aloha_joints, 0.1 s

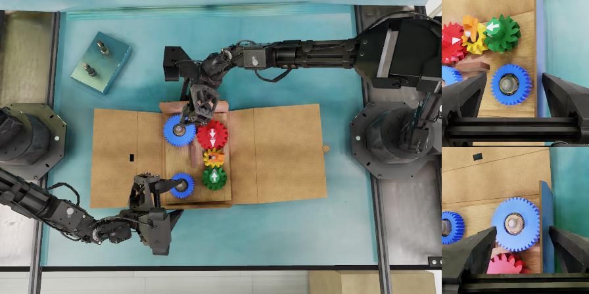R joints -18 24 8 51 39 -49, 62 57 81, -33 56 -76, 93 3 -38, 61. L joints -39 11 31 65 45 -80, -147 70 84, 30 -65 -70, -93 -3 -37, 64. Camera -160 -29 823, 18 0 -98, 0 -100 0
[-0.674, 0.189, 0.542, 1.135, 0.790, -1.392, 1.00, -0.313, 0.425, 0.146, 0.894, 0.682, -0.855, 0.95]

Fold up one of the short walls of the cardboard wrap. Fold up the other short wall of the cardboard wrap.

[-0.673, 0.194, 0.554, 1.133, 0.789, -1.388, 1.00, -0.308, 0.428, 0.160, 0.890, 0.676, -0.848, 0.95]
